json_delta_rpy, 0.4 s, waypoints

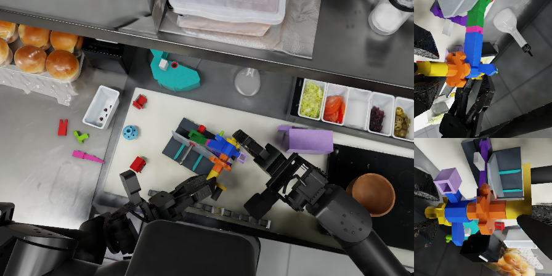R 384 -43 230, 46 63 -62, 19 61 77, 29. L 259 6 228, 71 -65 -29, -17 -55 82, 35. Camera 153 -9 1110, 23 6 -97, 23 -97 0

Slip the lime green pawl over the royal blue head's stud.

{"right": {"position": {"x": -14.4, "y": -22.7, "z": 23.1}, "rotation": {"roll": 0.0, "pitch": -0.2, "yaw": -0.3}, "grip": 0.32}, "left": {"position": {"x": -23.8, "y": 22.9, "z": 9.7}}}
